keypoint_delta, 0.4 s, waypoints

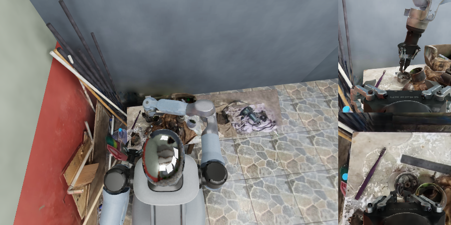R -179 1265 619, -18 97 14, 97 15 21, 15. L -232 1179 409, 13 28 95, 99 -2 -13, 103. Camera 1339, -1 88 47, 100 1 0

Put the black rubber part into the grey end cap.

R503514504514502502486498496
